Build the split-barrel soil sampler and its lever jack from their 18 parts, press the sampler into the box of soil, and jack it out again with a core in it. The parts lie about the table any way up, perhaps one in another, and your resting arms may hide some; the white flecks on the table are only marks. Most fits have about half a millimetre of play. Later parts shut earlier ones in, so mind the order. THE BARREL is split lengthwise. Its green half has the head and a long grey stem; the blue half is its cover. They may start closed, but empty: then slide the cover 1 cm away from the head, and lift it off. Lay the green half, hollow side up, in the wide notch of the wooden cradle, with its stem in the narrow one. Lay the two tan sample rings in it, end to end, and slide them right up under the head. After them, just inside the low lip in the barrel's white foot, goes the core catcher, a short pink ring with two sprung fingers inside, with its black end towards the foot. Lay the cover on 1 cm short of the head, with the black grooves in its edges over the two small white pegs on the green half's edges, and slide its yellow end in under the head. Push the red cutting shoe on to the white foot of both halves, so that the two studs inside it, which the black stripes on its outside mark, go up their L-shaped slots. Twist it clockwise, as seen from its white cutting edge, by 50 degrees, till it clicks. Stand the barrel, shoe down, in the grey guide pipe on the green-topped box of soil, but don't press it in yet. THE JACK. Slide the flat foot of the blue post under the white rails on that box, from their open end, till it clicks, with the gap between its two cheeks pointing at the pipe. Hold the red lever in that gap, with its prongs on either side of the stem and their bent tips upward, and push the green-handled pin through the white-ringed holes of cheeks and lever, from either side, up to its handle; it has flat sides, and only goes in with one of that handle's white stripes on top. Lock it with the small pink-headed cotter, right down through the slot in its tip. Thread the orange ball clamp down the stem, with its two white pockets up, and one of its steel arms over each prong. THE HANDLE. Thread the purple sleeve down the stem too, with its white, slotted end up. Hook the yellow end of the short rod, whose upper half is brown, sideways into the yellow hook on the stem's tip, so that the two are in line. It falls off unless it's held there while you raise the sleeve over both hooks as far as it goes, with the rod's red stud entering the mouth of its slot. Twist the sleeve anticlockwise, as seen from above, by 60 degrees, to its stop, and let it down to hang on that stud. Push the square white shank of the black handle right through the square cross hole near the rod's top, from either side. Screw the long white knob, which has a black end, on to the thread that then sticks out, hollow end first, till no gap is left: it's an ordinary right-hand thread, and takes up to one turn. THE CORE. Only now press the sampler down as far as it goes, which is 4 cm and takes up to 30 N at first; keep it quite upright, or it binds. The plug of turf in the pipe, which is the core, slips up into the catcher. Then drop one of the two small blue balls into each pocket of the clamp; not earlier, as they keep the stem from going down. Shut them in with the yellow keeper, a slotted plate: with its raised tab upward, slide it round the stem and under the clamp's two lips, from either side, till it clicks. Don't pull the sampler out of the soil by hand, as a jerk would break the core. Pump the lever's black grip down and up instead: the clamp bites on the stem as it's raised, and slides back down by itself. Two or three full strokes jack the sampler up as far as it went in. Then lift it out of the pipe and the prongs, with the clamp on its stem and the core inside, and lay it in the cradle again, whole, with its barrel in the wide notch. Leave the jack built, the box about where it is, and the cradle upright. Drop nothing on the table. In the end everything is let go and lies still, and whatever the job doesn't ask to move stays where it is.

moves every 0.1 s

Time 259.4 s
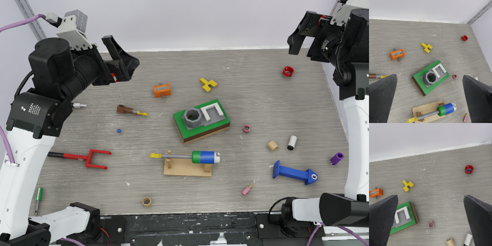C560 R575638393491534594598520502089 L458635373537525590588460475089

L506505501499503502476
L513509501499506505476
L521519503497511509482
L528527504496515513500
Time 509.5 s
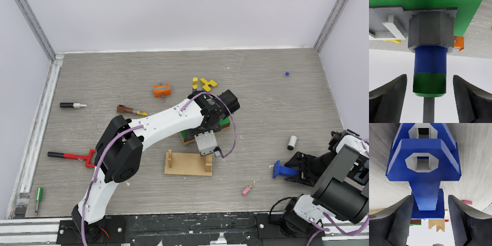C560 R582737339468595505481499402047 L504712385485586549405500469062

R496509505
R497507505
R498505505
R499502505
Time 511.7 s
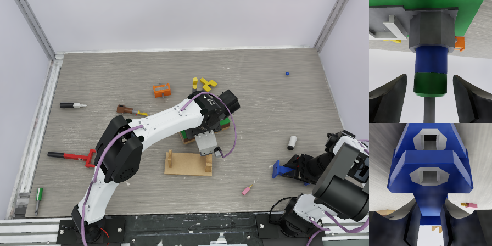C560 R581739340467594507479500402024 L504712385485586549405501470062

hold
R504496502501500499490 L502493498500500499500
R507492505502500498490 L505486497501500498500
R506488505 L506480491
R506485505 L506475486
R505483505 L508476478498499495500
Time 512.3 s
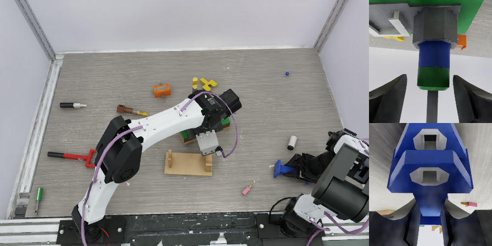C560 R582737341469595507479500402024 L506709384486586549404501471062

R503482504 L508479471496499492500
R502482503503497498490 L510484475495499485500
R502483504503495497490 L511485481495498478500
R501485505505489494490 L512487486496499474500
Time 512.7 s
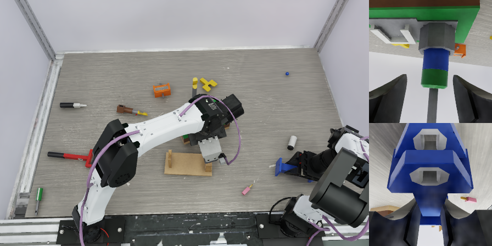C560 R582734341470595507480501402024 L508709377494590544404507472062

R500487506507485491490 L519488491497499470500
R499491507509481490490 L524489493498500468500
R498493507511479489490 L527489495499501467500
R500495510512478488490 L526486497500502466500
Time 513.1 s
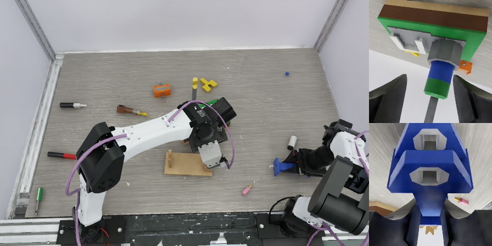C560 R580732342476597508497508400024 L512711372515590541407527474062

R502496513513477487490 L526482499500502465500
R503497516514477486490 L525477500501503465500
R503497517515477486490 L525473500502504464500
R503497519516477486490 L523471497502505465500
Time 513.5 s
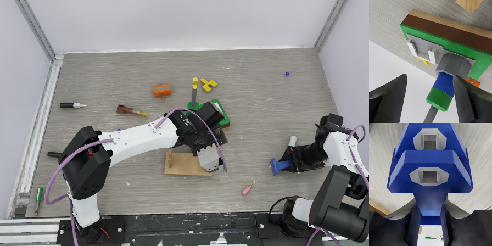C560 R578731344484598513519516403024 L516712369537584539415548478062

R503497519516477486490 L522470495503506465500
R502497520516477486490 L521467494503507465500
R501496521516477486490 L520466493504508465500
R500495523517477485490 L517464491504509465500
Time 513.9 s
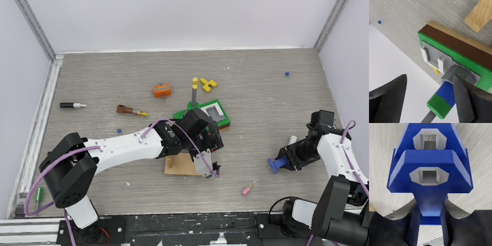C560 R577730346489597520538523411024 L517711366556575536425564483062

R500493524518478485490 L514463489505510465500
R500492525519478485490 L511462486506511465500
R500491526519478485490 L509461484507511465500
R499489528519478485490 L505463481508512466500
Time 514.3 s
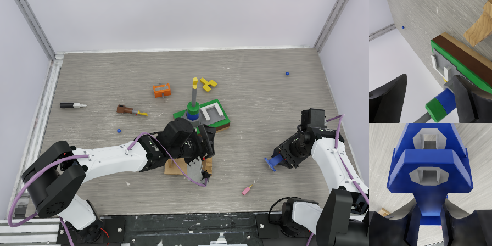C560 R574729350494595532561528426024 L517711359576557531442581493062

R497488529520478486490 L501465479509512466500
R496486530521479486490 L496468480510510469500
R495484530522479486490 L494468482510509471500
R494481531522479486490 L496465488510506475500
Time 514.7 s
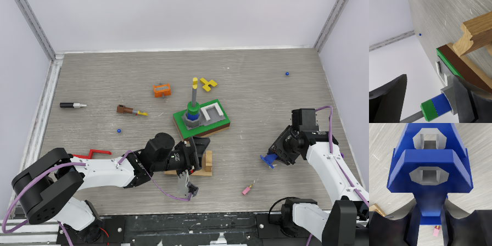C560 R571728353495591541576530442024 L514713352586542527456590501062

R492479532523480486490 L498463493509504478500
R491477532524480486490 L502463499507503482500
R489476532525480486490 L504466502505502485500
R488473532526481487490 L504471503503501488500
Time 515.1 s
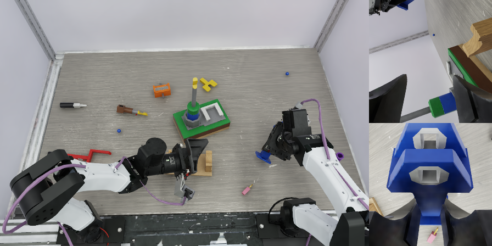C560 R566724357494584554590529466024 L513709349592530526467594509062

R486472534526481488490 L503476503502500491500
R484470535527482488490 L502480503501500492500
R482468536528482489490 L501482502500500493500
R479467536529483489490 L501483502501500493500
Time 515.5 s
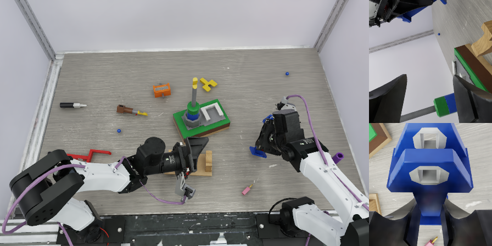C560 R559720361489576565596524489024 L513706350593526526471595510062

R477464538530483490490 L501487502500500495500
R474463539531484491490 L501493501
R472462540531485492490
R470464540531486494490
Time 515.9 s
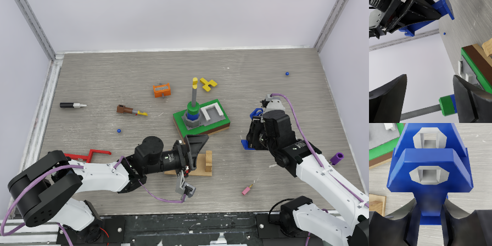C560 R551716366481564574598517511024 L513703350594522526474596510062

R468465541530487495490
R467469541529488496490
R466469542529490497490
R465471541529491499490
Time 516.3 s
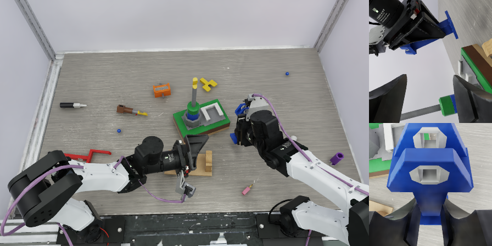C560 R541716371473555579596509527024 L513703350594522526474596510062

R464472540529492500490
R465474537529492502490
R467474534528493503490
R474472530525495504490
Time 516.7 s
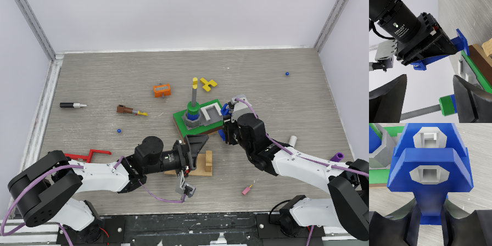C560 R531720376466547582593502537024 L513703350594522526474596510062

R480472527523497505490
R485473525521499506490
R488477522519499506490
R491478519517500505490
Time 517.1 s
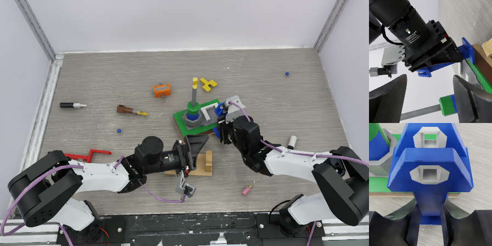C560 R528721378463541583592500540024 L513703350594522526474596510062

R493477518515500505490
R494474519516501506490
R495474520515501506490
R495473520515501507490
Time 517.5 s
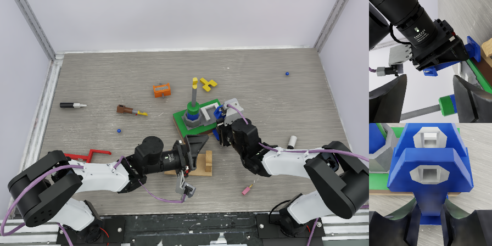C560 R528725378464542583591499541024 L513703350594523526474596510062

R495471520515501507490
R494471520516501507490
R494469520516501507490
R494468520516501507490
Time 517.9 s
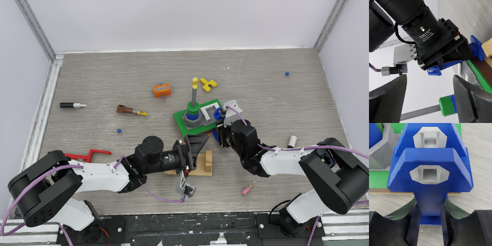C560 R528728379464542583591498541024 L513703350594523526474596510062

R495465520516501507490
R495464520516501507490
R495464520516501507490
R494464520516501507490
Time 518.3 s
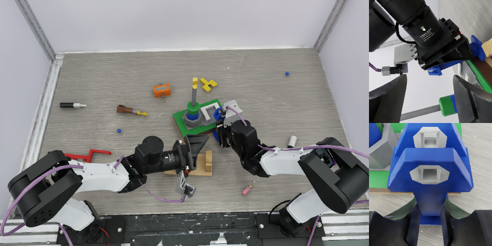C560 R528728379464542583591498541024 L513703350594523526474596510062

R493464519515501507490
R493464519515501508490
R493464518515501508490
R493464518514501509490
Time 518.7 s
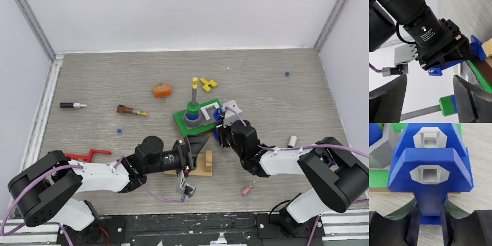C560 R528728379464542583591496541024 L513703350594523526474596510062

R493465517514501509490
R493466516513502510490
R493467515513502510490
R493467515512502510490
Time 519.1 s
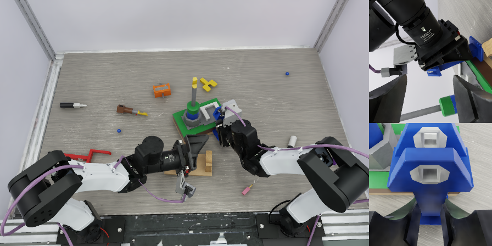C560 R528727380464540584591495542024 L513703350594523526474596510062

R493468514511502510490
R493469514511502510490
R493471513511502510490
R493470513510502510490
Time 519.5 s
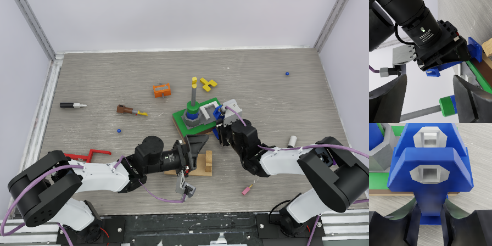C560 R528726380463539585591495542024 L513703350594523526474596510062

R493471512510501509490
R493474511509501508490
R493475510509501508490
R493476509508501508490
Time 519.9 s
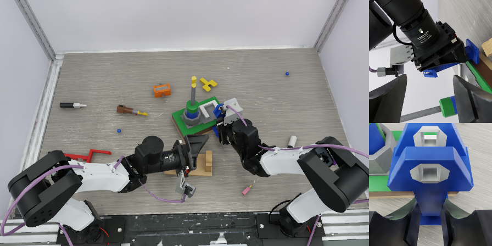C560 R527724381463536586591496541024 L513703350594523526474596510062

R493478508507501507490
R494481507506500506490
R494484506505500506490
R494484505505500506490
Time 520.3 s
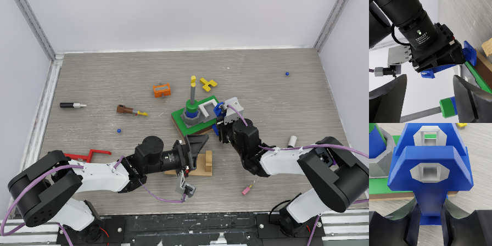C560 R527723382464534587592496540024 L513703350594523526474596510062

R494484505505500505490
R494485505504500505490
R494486504504500505490
R494487504504499505490
R494487504504499505490
R494487504504499505490
R494487504504499505490
R494487504504499505490
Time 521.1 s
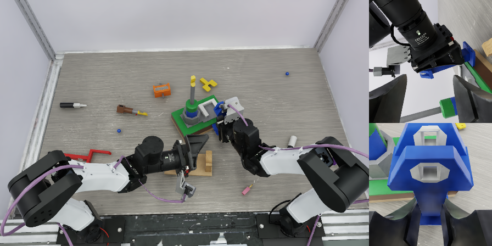C560 R527722382464533587592496540024 L513703350594523526474596510062

R494487504504499505490
R494488503503499504490
R494489503503499504490
R494489503503499504490
R494488503503499504490
R494489503503499504490
R495489500503499504490
R496489496503498504490
R498488494503498504490
R500487491504498504490
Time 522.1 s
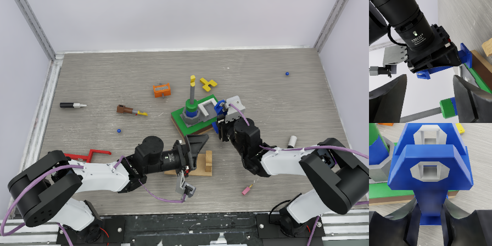C560 R527717383463527589592499539024 L513703350594523526474596510062

R498486494503498503490
R499503493496498497490
R500527491488498491490
R502539488484498488490
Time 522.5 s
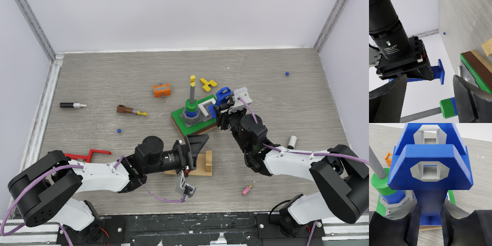C560 R524702386461508592592506539024 L513703350594523526474596510062

R504548485482498486490
R506554482480498484490
R506555482481498485490
R506554482482498485490
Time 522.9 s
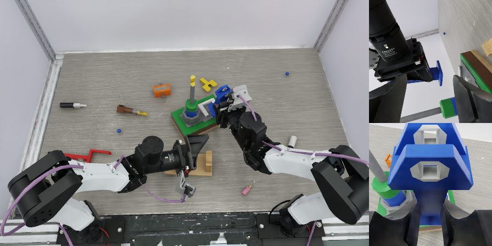C560 R524701387461510592592505539024 L513703350594523526474596510062

R506553482482497486490
R505553482482497486490
R506551482483497486490
R506547483484498487490
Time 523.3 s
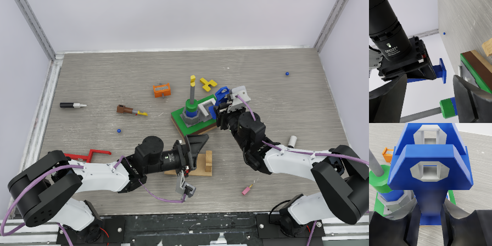C560 R524705386462515591592504538024 L513703350594523526474596510062

R506542485486498489490
R505536487488498490490
R503527490491498492490
R501519493494498494490
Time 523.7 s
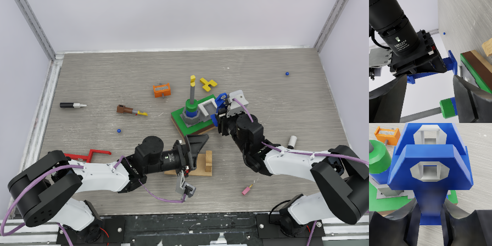C560 R526711384462524590592501538024 L513703350594523526474596510062

R500512495496499496490
R500508497498499498490
R501504499
hold
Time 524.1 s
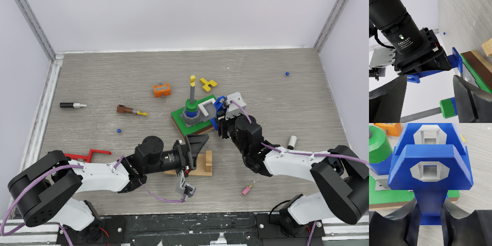C560 R526714382462528588592499540024 L513703350594523526474596510062

hold
R500499502
R501499502
R501499502
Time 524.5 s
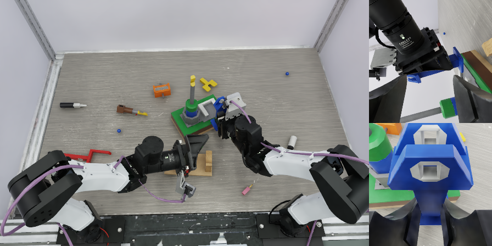C560 R526715382461529588591499540024 L513703350594523526474596510062

R500498502
R500497501
R499497501
R500497501
R499497501
R500499502
R501502503
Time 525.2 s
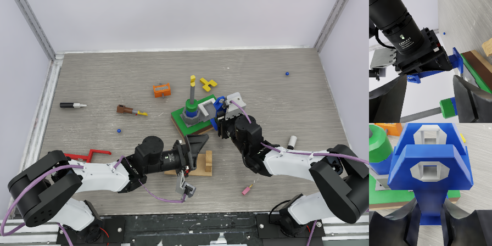C560 R525714382461528588591499541024 L513703350594523526474596510062

R501506503
R501508502
R502509502
R502508503
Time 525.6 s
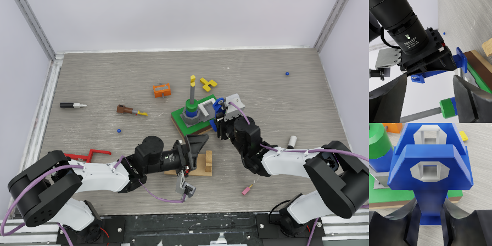C560 R525717382461528588591499541024 L513703350594523526474596510062

R502506504
R503505504
R503502503
R503500503
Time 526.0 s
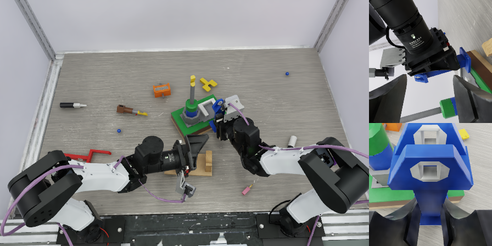C560 R525719383461528588591500541024 L513703350594523526474596510062

R503499502
R503500502
R504501501
R504501501
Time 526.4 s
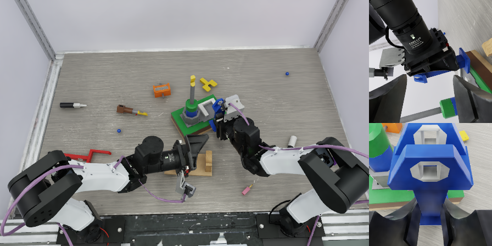C560 R525718383460527588591500541024 L513703350594523526474596510062

R503501501
R502501501
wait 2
R496495504501498501490
R492490508501496502490
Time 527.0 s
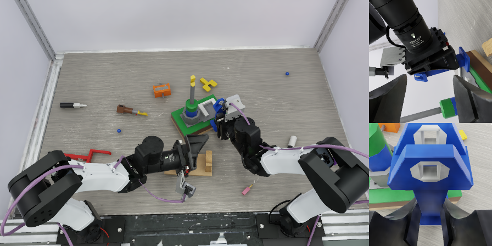C560 R526719383461528588591500541024 L513703350594523526474596510062

R492491510501494502490
R492491511502493502490
R493493512502494501490
R494495511502494500490
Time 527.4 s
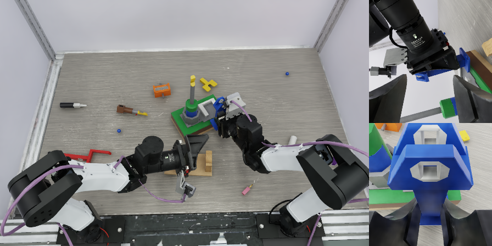C560 R526720385457529586590500545024 L513703350594523526474596510062

R493492510502495501490
R494489511503496502490
R496490510503498501490
R496490509503498501490
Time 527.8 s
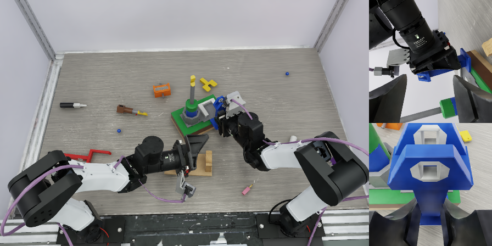C560 R526721387455529584588500547024 L513703350594523526474596510062

R495490508503499501490
R495490507503499501490
R495490507503499502490
R495490506
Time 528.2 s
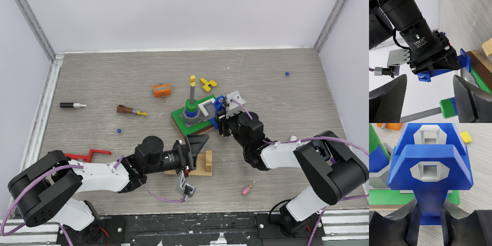C560 R526721387455529584588499548024 L513703350594523526474596510062

R495490506
R495490506
R495490506
R495490506
R496491506
R495490506
R496491506
R495490506
R495490504
R495490501
R496489499
R497489498
R498487497
R498485497
R498484497
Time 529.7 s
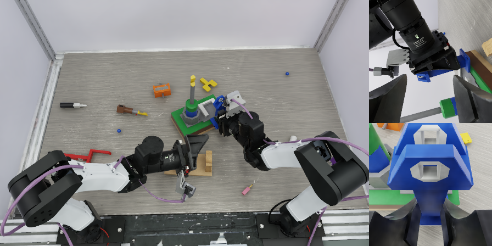C560 R526720387454528584588499548024 L513703350594523526474596510062

R498485497
R499489497
R499494496
R499496495
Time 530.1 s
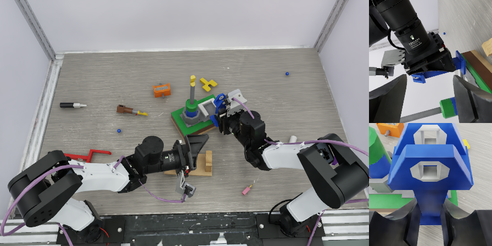C560 R526717387454526585588499548024 L513703350594523526474596510062

R499497495
R499497495
R499497496
R499499497
